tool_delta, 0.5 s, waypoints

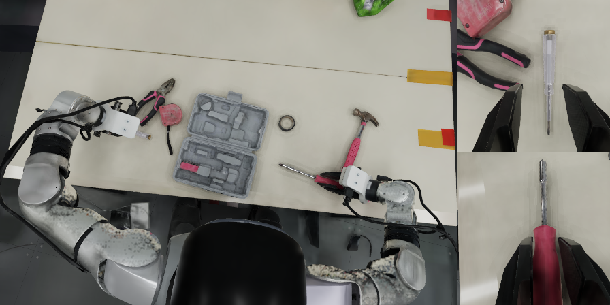R 243 732 87, -76 59 28, 36 2 93, 20. L -248 695 216, 27 96 11, -31 20 -93, 32. Camera 755, 1 98 21, 100 -1 0

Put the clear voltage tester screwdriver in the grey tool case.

R494500506501500500480 L495503499499498499501
